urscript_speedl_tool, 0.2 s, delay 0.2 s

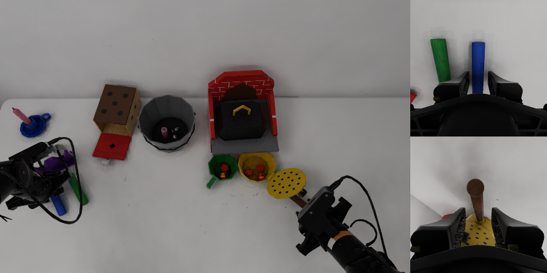R 233 711 156, -16 75 65, -64 42 -65, 33. L -389 750 206, -8 99 12, -85 0 -53, 31. Camera 776, 0 90 44, 100 0 0

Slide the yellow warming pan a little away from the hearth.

speedl(in_tool([0.000, -0.001, 0.088, 0.00, 0.00, 0.00]), a=5) # right
rq_move(168) # right
speedl(in_tool([0.000, 0.000, 0.000, 0.00, 0.00, 0.00]), a=5) # left
rq_move(175) # left
